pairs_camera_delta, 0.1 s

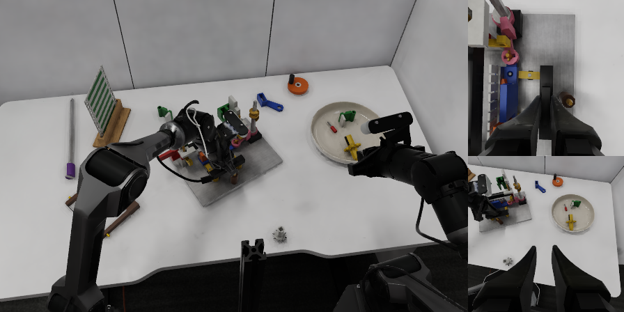R 259 -3 903, -23 -14 96, 95 -23 19, 19. L -19 16 1175, 28 39 88, 55 68 -48, 10. Camera 1039, 0 -57 -82

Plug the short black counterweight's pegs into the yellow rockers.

R: position x=+0 y=+0 z=+0 rotation rx=+0.0 ry=+0.0 rz=+0.1 grip=-1 | L: position x=+0 y=+4 z=+6 rotation rx=+0.0 ry=-0.1 rz=-0.1 grip=-10
